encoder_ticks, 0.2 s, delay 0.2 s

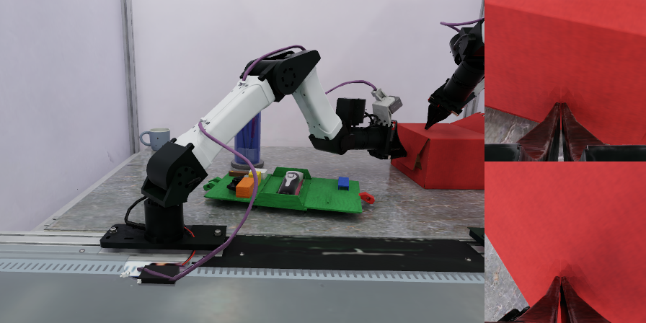R joints -5 93 67 -23 -5 45, 422 -302 142, 66 3 -75, -55 -66 -51, 0. L joints -48 146 96 47 23 3, 404 -232 70, 34 -94 -6, -94 -34 -2, 0. Camera -551 157 300, 96 4 -26, 4 -100 0
1988,3106,2812,1785,1997,2561,0,1507,3709,3136,2581,2305,2078,0

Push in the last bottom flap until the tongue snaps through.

1986,3123,2798,1756,2012,2547,0,1500,3711,3139,2586,2311,2065,0
